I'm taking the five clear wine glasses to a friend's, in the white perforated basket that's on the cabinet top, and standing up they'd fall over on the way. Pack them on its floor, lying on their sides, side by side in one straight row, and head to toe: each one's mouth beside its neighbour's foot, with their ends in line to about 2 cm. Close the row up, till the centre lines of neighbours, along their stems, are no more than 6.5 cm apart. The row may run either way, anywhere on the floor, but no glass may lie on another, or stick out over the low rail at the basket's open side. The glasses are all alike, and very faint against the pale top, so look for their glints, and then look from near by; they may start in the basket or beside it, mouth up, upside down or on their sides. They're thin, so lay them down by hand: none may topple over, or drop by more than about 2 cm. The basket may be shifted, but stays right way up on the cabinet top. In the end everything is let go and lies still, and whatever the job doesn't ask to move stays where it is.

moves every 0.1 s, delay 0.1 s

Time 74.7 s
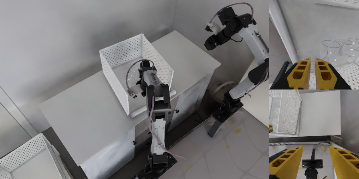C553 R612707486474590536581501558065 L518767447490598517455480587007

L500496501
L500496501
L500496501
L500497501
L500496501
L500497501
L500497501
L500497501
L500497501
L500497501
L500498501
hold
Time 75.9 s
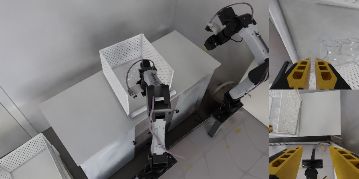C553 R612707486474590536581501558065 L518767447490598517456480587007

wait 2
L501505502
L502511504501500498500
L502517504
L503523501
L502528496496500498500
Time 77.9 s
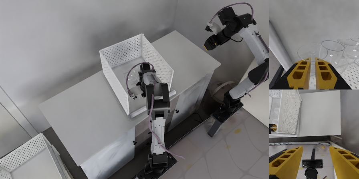C553 R612707486474590536581501558065 L518775450491597520456478587007

L501503499
hold
hold
hold
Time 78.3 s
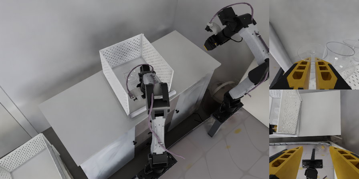C553 R612707486474590536581501558065 L519777449492598519456480587007

L499499500500500500516
L500499500500500500516
L499499500500500500510
hold
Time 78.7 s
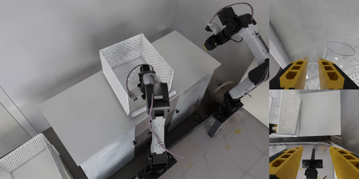C553 R612707486474590536581501558065 L519777449492598519456480587022

L499493501501500501500
L499487502503500501500
L499475503505500501500
L499463504508500501500
L499446505512500502500
L499433506514500502500
L505431503513511505500
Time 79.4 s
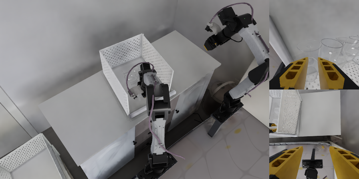C553 R612707486474590536581501558065 L519769450492597525456474586022

L511433503513521508500
L516436503514531511500
L522439500514537514500
L525445496514540516500
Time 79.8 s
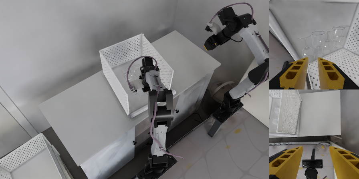C553 R612707486474590536581501558065 L521752450491593537473462589022

L526453493514541518500
L525458492514540520500
L524460491514540521500
L523461491514537521500
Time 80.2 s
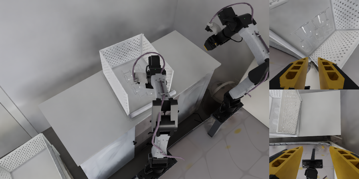C553 R612707486474590536581501558065 L528739448495585553515448584022

L521463490513534520500
L519467491512529518500
L517470492512526517500
L515475493511521515500
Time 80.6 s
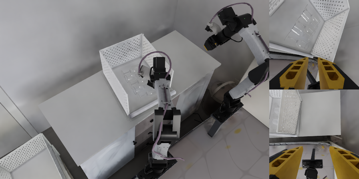C553 R612707486474590536581501558065 L533730446499576564549444567022

L513478493509518513500
L509483494507513509500
L506486496505508505500
L505489497504505503500
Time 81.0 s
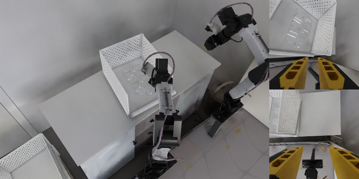C553 R612707486474590536581501558065 L536726445501572569564446555022

L504490498503503502500
L504490498503503501500
L504489498503503501500
L504490498503502501500
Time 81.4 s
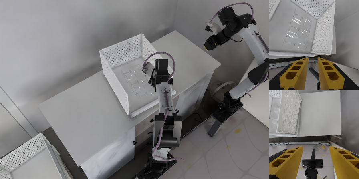C553 R612707486474590536581501558065 L536726445502572570566447553022

L503493499
L501497500
hold
hold
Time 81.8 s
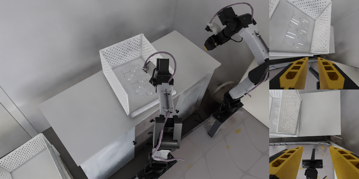C553 R612707486474590536581501558065 L537723444503570571567446550022

hold
L499500500500499500540
L499500500500500500540
L500500500500500500528
L500500500500500499510
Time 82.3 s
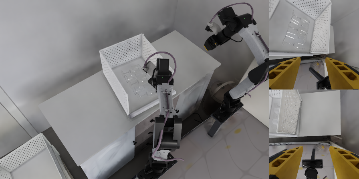C553 R612707486474590536581501558065 L537723444503570572567446550063

L500500500500500500505
hold
hold
hold
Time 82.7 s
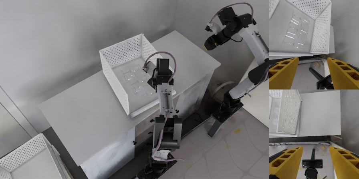C553 R612707486474590536581501558065 L537723444503570572567446550070

hold
hold
hold
hold
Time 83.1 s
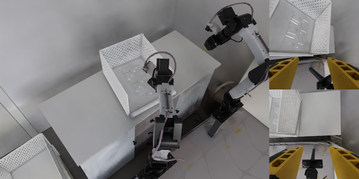C553 R612707486474590536581501558065 L537723444503570572567446550070

hold
hold
hold
hold
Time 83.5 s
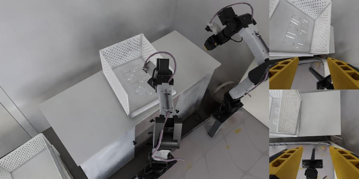C553 R612707486474590536581501558065 L537723444503570572567446550070

hold
hold
hold
hold
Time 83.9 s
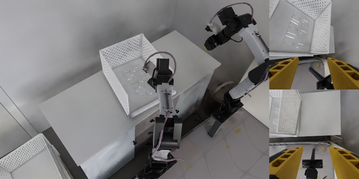C553 R612707486474590536581501558065 L537723444503570572567446550070

done
